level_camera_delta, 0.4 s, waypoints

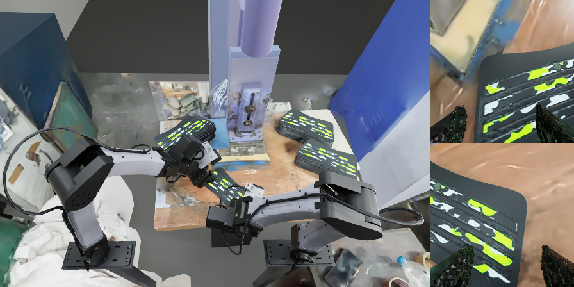R 106 831 316, 15 80 58, 93 7 -35, 58. L -18 824 441, 58 78 22, 49 -12 -86, 59. Camera 853, 0 82 57, 100 0 0

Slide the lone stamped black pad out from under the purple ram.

R496491509506501502501 L501496500502499498499
